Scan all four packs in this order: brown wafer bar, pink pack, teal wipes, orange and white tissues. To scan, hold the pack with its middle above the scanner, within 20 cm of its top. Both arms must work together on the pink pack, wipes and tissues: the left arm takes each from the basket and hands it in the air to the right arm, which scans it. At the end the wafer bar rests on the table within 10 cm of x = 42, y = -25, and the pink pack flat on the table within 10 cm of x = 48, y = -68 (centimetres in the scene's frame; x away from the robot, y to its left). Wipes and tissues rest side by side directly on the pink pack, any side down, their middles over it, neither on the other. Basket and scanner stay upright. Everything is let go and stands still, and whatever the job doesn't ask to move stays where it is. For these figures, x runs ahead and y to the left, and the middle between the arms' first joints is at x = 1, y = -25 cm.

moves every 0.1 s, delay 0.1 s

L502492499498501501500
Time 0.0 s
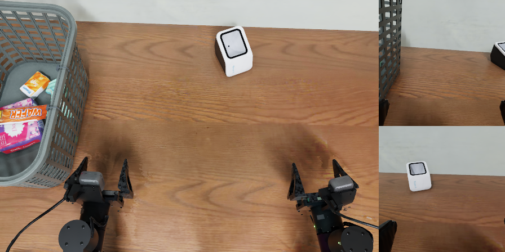C569 R569673295490506599599498510091 L452674297508509599600495492091

L503483499497502502500
L504465499494502503500
L505449500494503504500
L503440504492501504500
L500439507490500503500
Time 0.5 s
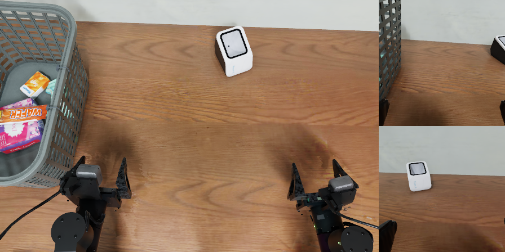C569 R569673295490506599599498510091 L452667296508521598600495493091

L492441512488496500494
L485443517488493499494
L476449522487487496495
L470454525485483493500
L461463528485478490500
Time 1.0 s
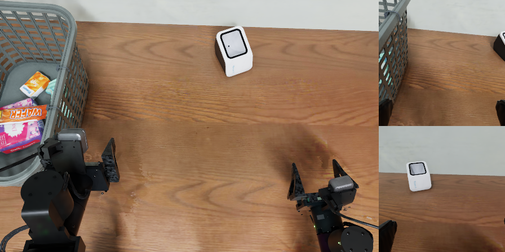C569 R569673295490506599599498510091 L449648301504544590600493499084

L454468530485474488500
L450478529485471487495
L449484528486469487495
L447492526488468487500
L446499525488466487500
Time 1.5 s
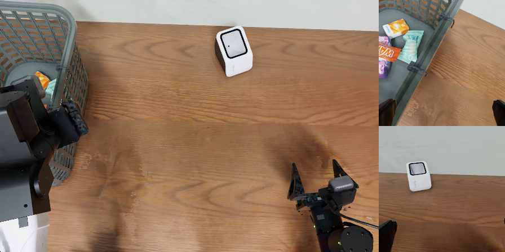C569 R569673295490506599599498510091 L432642314486570570592483535079

L446504522489465488500
L446510522489465489500
L446518520489464490494
L446523520489463491494
L448530519489462493495
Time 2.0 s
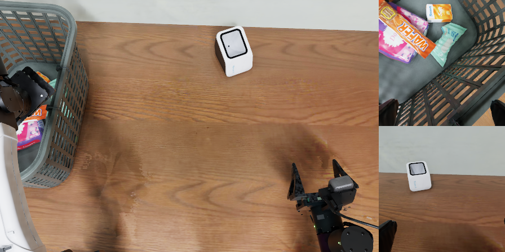C569 R569673295490506599599498510091 L413649323476587542566483573075

L448535519489461494500
L452540517490461496500
L453542516491461498500
L460541514493464501500
L463538513495467503500
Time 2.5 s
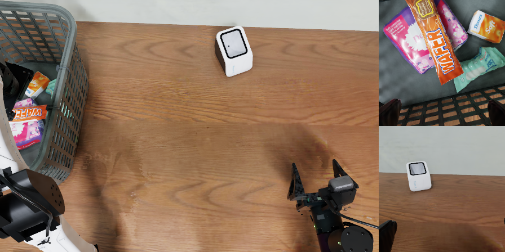C569 R569673295490506599599498510091 L397667332473596512527495596071

L470531510496472504495
L473526508498475505495
L478519505499481506500
L482514502499485505500
L485506501500489505500
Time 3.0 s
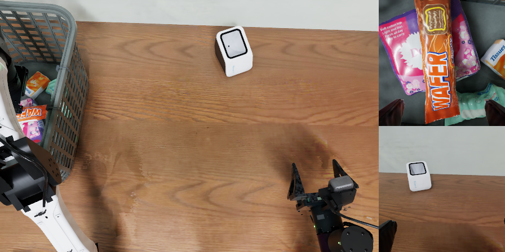C569 R569673295490506599599498510091 L389680336471596498499501600067

L487502500500493504500
L489501499499495504500
L490501498499496503500
L490503498498496503500
L491503498498497503500
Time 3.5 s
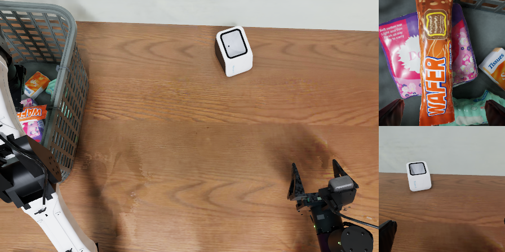C569 R569673295490506599599498510091 L388680337469595498494500600067

L491503499499497503500
L491503499499497503500
L491503499499497503500
L491503499499497503500
L491503499499498502500
L491503499499498503500
L491503499499498503500
L491503499499498502500
L491503498499498502500
L491503499499498502500
L491503499499498502500
L492503499499498502500
L492503499499498502500
L491503499499498502500
L491503499499498502500
L492503499499498502500
L492503499499498502500
L492503499499498502500
L492503499499498502500
L490508496500499501500
L489514494500500499500
L489527488499501497500
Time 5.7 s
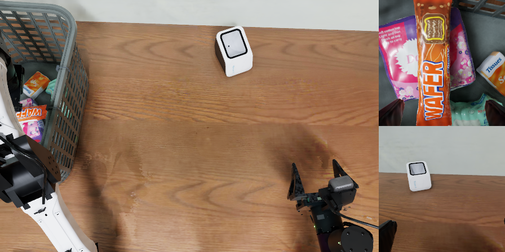C569 R569673295490506599599498510091 L386682337469595498492499600067

L490531488499501496500
L494529490500502496500
L497522494501502497500
L500515496501503498500
L502510497502502498500
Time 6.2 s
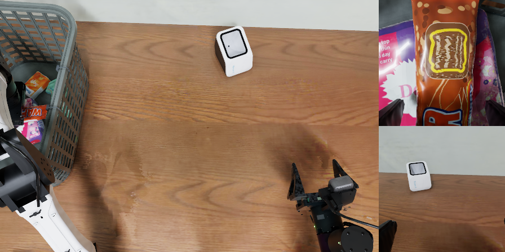C569 R569673295490506599599498510091 L381698334472596495490502600067

L502503498
L503497497
L504497499
L506499500500501498500
L506498500
L506498500
L505498501
L505498501
L505498501
L505498501
L505498501
L505498501
L505498501
L505498501
L505498501
L505498501
L505498501
L505498501
L505498501
L505498501
L505498501
L505498501
L505498501
L504498501
L503498500
L502498500
L502498500
L502498500
L502498500
L501498500501501500495
L501498500501501500495
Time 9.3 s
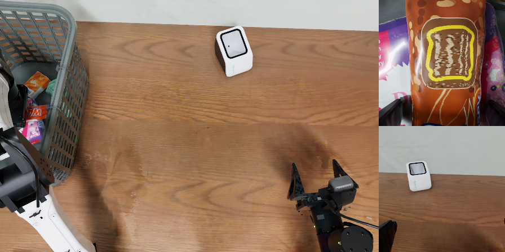C569 R569673295490506599599498510091 L381700334472596496491501600065

L501498499500501500490
L501499499500501500490
L500499499500500500490
L500500498499500500490
L500500499499500500490
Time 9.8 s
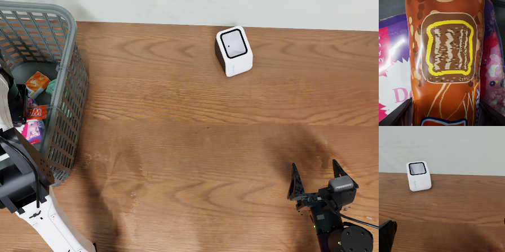C569 R569673295490506599599498510091 L382700334474596497491501600048

L499500500500500501490
L499500501500500501490
L499500500500500501490
L498499500500500501490
L499500500500500501495
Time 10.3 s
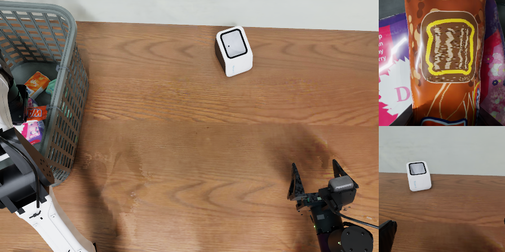C569 R569673295490506599599498510091 L382700334474596496491501600037

L498500500500500501495
L502491499500500501495
L505483500499499501505
L506467504505496499500
L504453513513493498500
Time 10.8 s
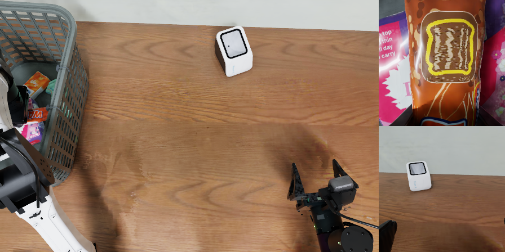C569 R569673295490506599599498510091 L384699332476597493491505600037

L502441523524487496500
L503432528531484493500
L507424532536484490500
L510420533538486488500
L517419537537494490500
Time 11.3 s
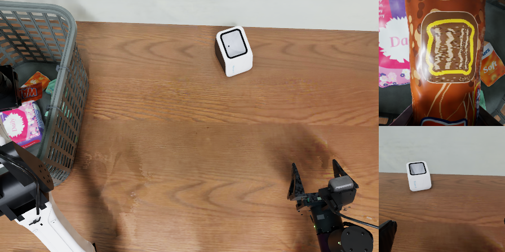C569 R569673295490506599599498510091 L389679340486597518478479595037

L523418541537501493500
L532422544533511499500
L540427545530518505500
L549438547525524511500
L552446545522528516500
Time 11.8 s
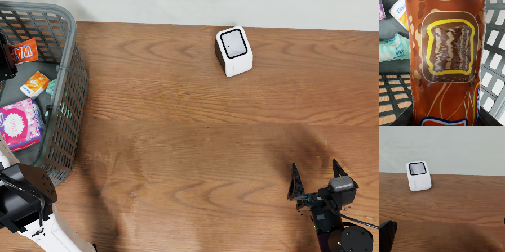C569 R569673295490506599599498510091 L398653356494582557483443580037

L552456541518529521500
L551462538517529525500
L553468536516529527500
L555474535514528529500
L558484531512527530500
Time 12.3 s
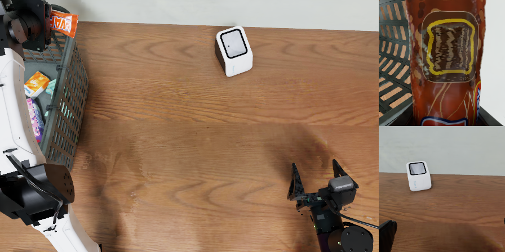C569 R569673295490506599599498510091 L423642373504566575527427563037

L559491532511527531500
L561502531510526531500
L562512531509524530500
L564523531508523529500
L565535530505522528500
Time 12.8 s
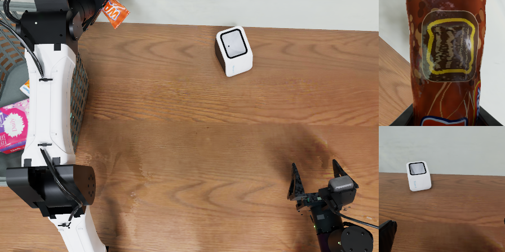C569 R569673295490506599599498510091 L453635384515553583569434529037

L565542527505521527500
L565540526507521525500
L566536522509520523500
L567537520509519522500
L567541519510518521500
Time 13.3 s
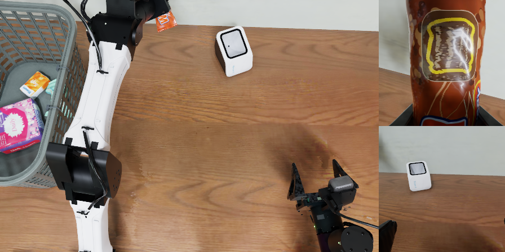C569 R569673295490506599599498510091 L485645391529549582589454496037

L568542520512517521500
L566538519515516520500
L564534518518514519500
L557526517519511517500
L550522515520509516500
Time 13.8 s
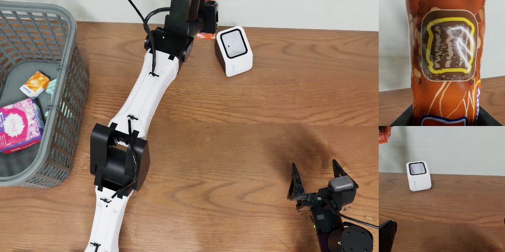C569 R569673295490506599599498510091 L516660395542541581591477465037

L538517514518506514500
L529514513517503512500
L520509512514500509500
L513506510512499507500
L505502509508498505500
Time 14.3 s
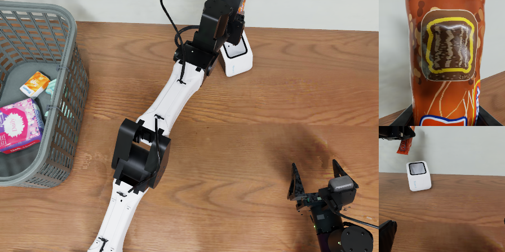C569 R569673295490506599599498510091 L531667397546531583588495453037

L501501508506497503500
L499501508504497502500
L499502507503497502500
L500502507503497501500
L500503507503497501500
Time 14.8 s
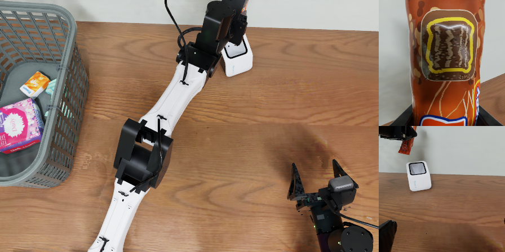C569 R569673295490506599599498510091 L533666398546529584588500452037

L500504507503497501500
L500504506502497501500
L500504506502498501500
L500503506503498501500
L498504503502498505500
L496506500501499509500
L493510491498500517500
L490510484496502522500
L490511468493505526500
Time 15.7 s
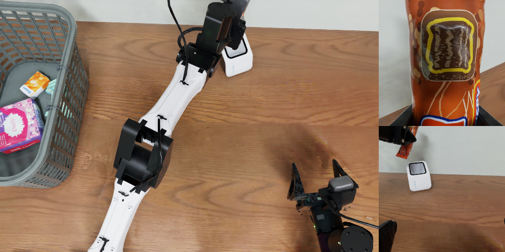C569 R569673295490506599599498510091 L531673395543539581587507450037

L491504457492508526500
L495501446491510522500
L498503441490510518500
L497511438488507515500
L496518437486505513500
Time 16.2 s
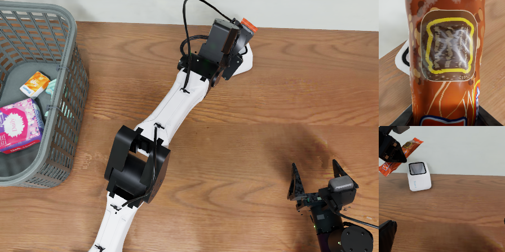C569 R569673295490506599599498510091 L527685373536570562574519436037

L490521437486502510500
L485521439487499509500
L478522443486495507500
L474524448485491506500
L473526458485486504500
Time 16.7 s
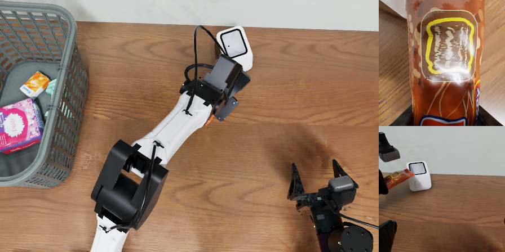C569 R569673295490506599599498510091 L521699344525589539569512428037

L473527466486483503500
L479526478489483501500
L483525486492484500500
L490523494496488499500
L493525499498491500500
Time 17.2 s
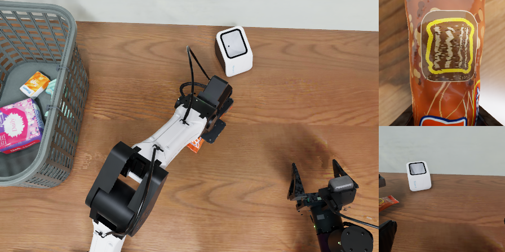C569 R569673295490506599599498510091 L512712330515596524579503438037

L495523503499494500500
L495524503499495501500
L494522502498496501500
L494518501498497501500
L495514502499497501500
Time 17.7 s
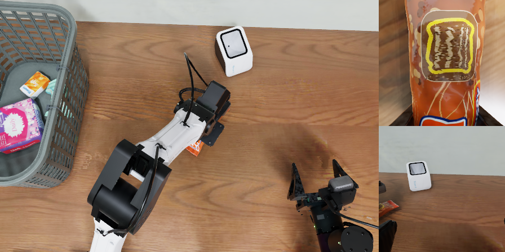C569 R569673295490506599599498510091 L512716330515596524581502442037

L495512502499497501500
L495512502499497501500
L495512502499497501500
L495512502499497501500
L495512502499497501500
L495512503499497501500
L494511501499498502500
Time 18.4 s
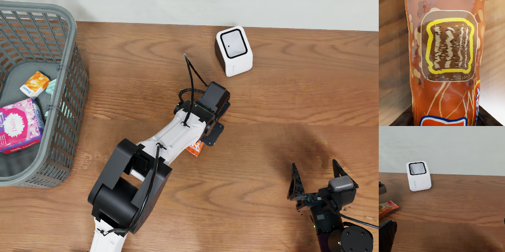C569 R569673295490506599599498510091 L512717330515596524582502442037

L495507501
L496506502
L496506501
L496506501
L496506501
L496506501
L496506501
L496506501
L496506500
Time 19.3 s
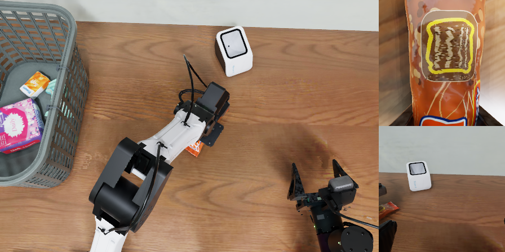C569 R569673295490506599599498510091 L512718330515596524582501443037

L496505500
L496505500
L496505500
L496505500
L496505500
L496506500
L497505500499499501522
L497505500499499501522
L498505498499499501512
L502505496
L502505496
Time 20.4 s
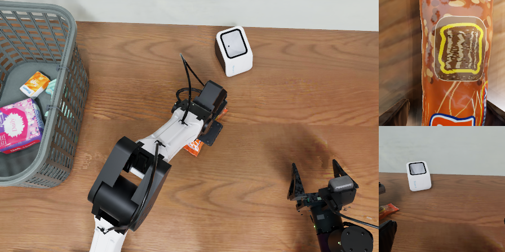C569 R569673295490506599599498510091 L510718331515596525583501444058

L502506495
L501495495
L500484494
L494467495499501502500
L489450499501500503500
L477430511508499503500
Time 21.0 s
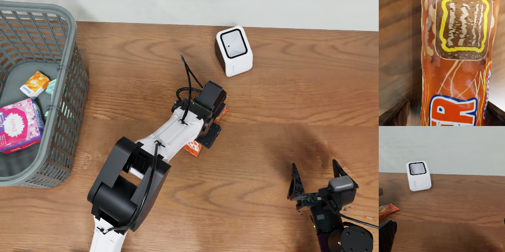C569 R569673295490506599599498510091 L507718327510598518584501445058

L469413525515497502500
L460402531519496502505
L456402531519496503505
L453408527519495504505
L451411524519494504500
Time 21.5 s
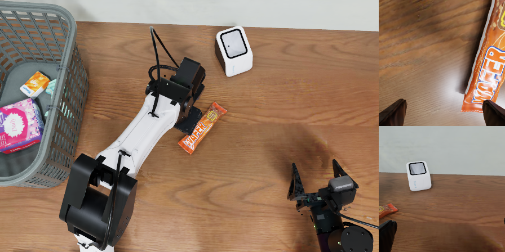C569 R569673295490506599599498510091 L490695332502597524588510453063

L448413521519493504500
L446412519519492504500
L443413515519490504500
L441415512519488504500
L437419508519486503506
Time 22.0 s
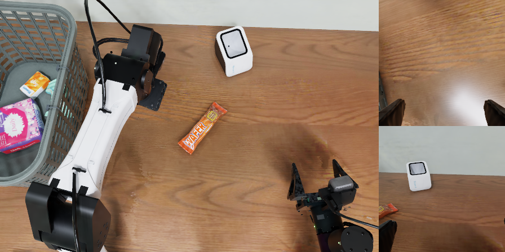C569 R569673295490506599599498510091 L467671340492593537593520470065

L435421504519484503506
L432426499518482503506
L431430496518481503500
L428438492516479503500
L426445489514476502500
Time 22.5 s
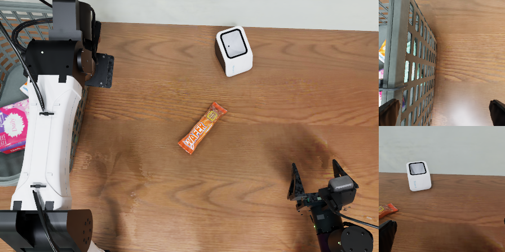C569 R569673295490506599599498510091 L441654343480587546597524496074

L425460486510474502506
L424475487507473501506
L428503486499474500506
L432519486494475500500
L444534485487479501505
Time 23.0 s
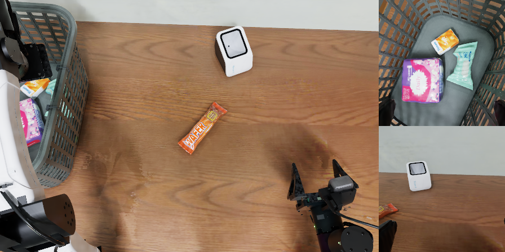C569 R569673295490506599599498510091 L405648339463585538590524535082

L453541486484483502500
L467546486479490505500
L476548487475495507500
L488539489476501508500
L494532492477505508500
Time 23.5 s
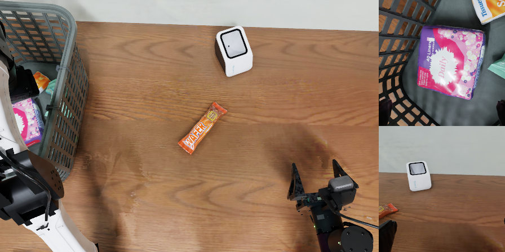C569 R569673295490506599599498510091 L389674333459591501583537541085

L499520495482508508505
L503516497485509507505
L504511500491508506500
L503508502495506505500
L502500502497504504500
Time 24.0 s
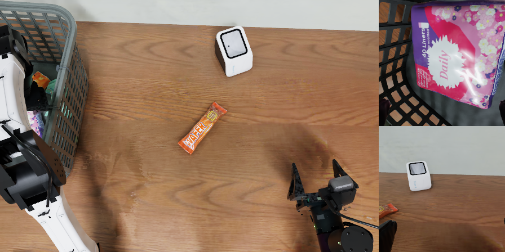C569 R569673295490506599599498510091 L387687330454587484583548529090

L503495502498504503500
L503493503499504503500
L504492504500504503500
L504492504500504502500
L504491504500504502500
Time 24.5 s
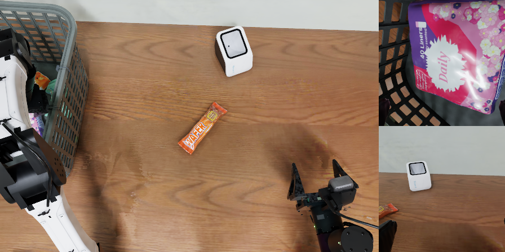C569 R569673295490506599599498510091 L387689329453587483582550527090

L504491504500504502500
L504491504500503502500
L504490504500503502500
L504491504500503502500
L504490504500504502500
L504490504500503502500
L504490504500503502500
L504490504500503502500
L504490505500503502500
L504491505500504502500
L503491506501503503500
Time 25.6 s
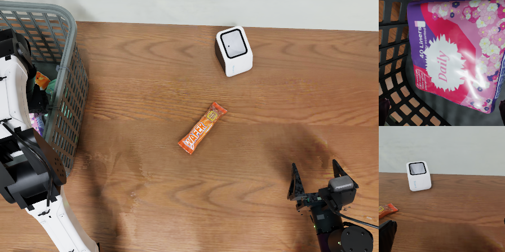C569 R569673295490506599599498510091 L387689329453587482583550527090

L502491505501503503500
L502491504501503502500
L502491504501503502500
L502491504501502502500
L502491504501502502500
L502491504502502502500
L502491504501502502500
L502491504501502502500
L503493504502504503500
L504495503503506504500
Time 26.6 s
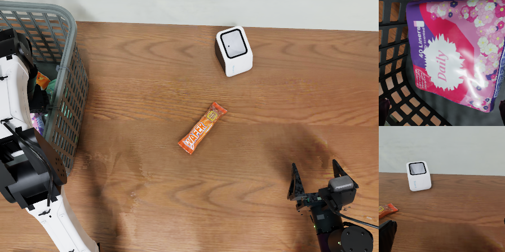C569 R569673295490506599599498510091 L387689330453586482582550526090

L506503501502509504500
L509501500502512505500
L503498500503511505500
L498497497503508505500
L495504496500505503500
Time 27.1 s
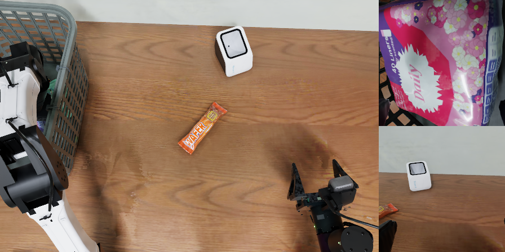C569 R569673295490506599599498510091 L388699330450585487583552519090

L497510496498504502500
L494507498499503503500
L491507497499502504500
L489506496498501505500
L487505495497501506500
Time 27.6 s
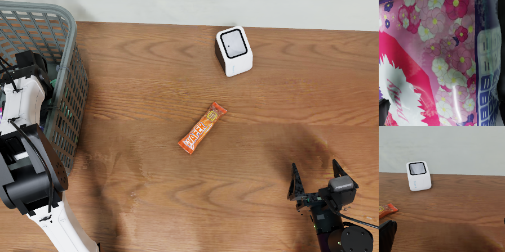C569 R569673295490506599599498510091 L387705329447584489583554516090

L490503495497501505500
L493501495498500504500
L497502495
L500503496499500501500
L500503496
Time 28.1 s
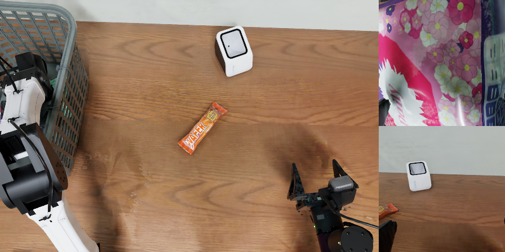C569 R569673295490506599599498510091 L386706330444582489581557515090

L500503496
L500503496
L500503496
L500503496
L500503496
L500503496
L500503496
L500505497
L500506498
L503510499
L505513499
L505513499
L506515499499500499492
L507518499500499498492
L508519498500499498490
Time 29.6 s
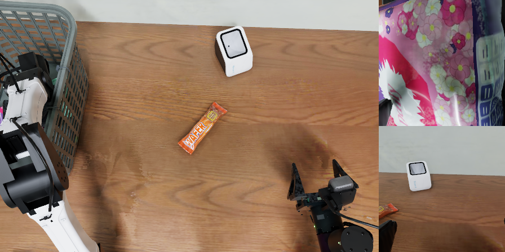C569 R569673295490506599599498510091 L386706330442581490580559514084

L509520498499499498494
L508519497
L508519497499499497500
L505519495498499497460
L503519494498499497460
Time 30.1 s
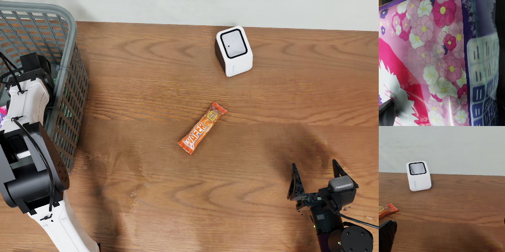C569 R569673295490506599599498510091 L386706330441580490579560515073

L505518494498499496460
L505518494498499496460
L505518494498499496460
L505518494498499496490
L505518494498499496490
L505519494498499496490
L505518494498499496490
L505518494498499496490
R496496501498498503500 L505496500502500495490
R493493501497496506500 L506473505507502495490
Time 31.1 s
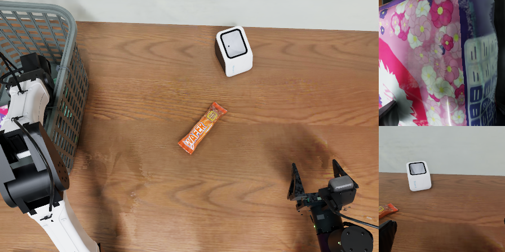C569 R569673295490506599599498510091 L386706330441580490579560515070

R488488502495493510500 L508460504510502488490
R483480502495491514500 L510447503513502482490
R479477504493489518500 L511433507518505481460
R476476505491488522500 L512426510520509482460
R473476506489487524500 L514413514522516490460
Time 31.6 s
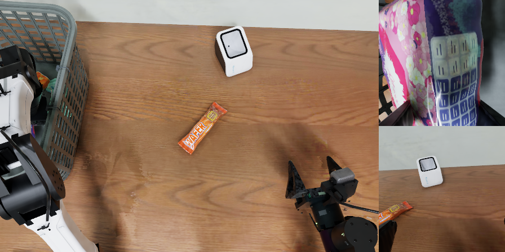C569 R565671297482514597598512517091 L388695328455589494587546518049

R471476507487486526500 L513396518526521497460
R470475508486486526500 L520385517526526504460
R469476509485486527500 L527384515525530508490
R469476509484486527500 L535390511522533511490
R468476509484486526500 L542396508519536513490
